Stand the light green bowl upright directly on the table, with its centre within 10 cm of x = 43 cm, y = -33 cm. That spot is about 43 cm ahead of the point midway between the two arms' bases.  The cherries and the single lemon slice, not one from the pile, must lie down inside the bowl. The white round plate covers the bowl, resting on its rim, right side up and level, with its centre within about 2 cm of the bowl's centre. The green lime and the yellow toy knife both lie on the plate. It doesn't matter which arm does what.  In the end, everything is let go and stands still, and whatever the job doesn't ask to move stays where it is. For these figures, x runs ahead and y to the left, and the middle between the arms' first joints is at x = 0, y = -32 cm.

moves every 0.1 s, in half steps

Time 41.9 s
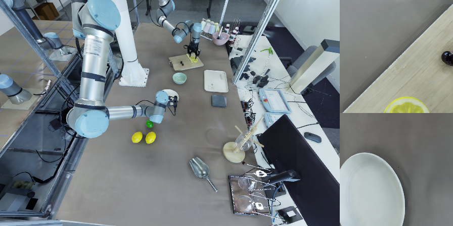C555 R486732435503586550495550414032 L557731587500600502411499546058

L379514223500480500490
L402508287500484500490
L365500242500480500490
L391498301500484500490
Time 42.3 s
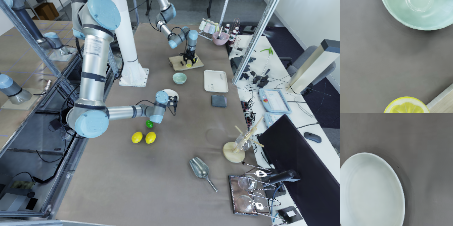C555 R486732435503586550495550414032 L544732558500600502408500539058

L363488273497482500490
L393490330497486500490
L381484324497484500490
L395484353497488500490
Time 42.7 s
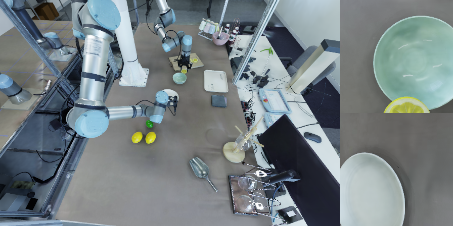C555 R486732435503586550495550414032 L530731536500600501405500533058

L421486393499490501490
L446490429
L468496460
L483498480
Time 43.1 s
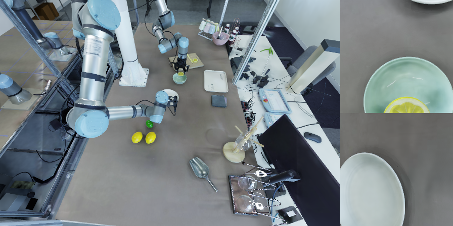C555 R486732435503586550495550414032 L523729526500600500404500529058

L491500489
L494502492
L494502495
L496502496
L496502496
L497502497
L497502497
L497502497
L497500497
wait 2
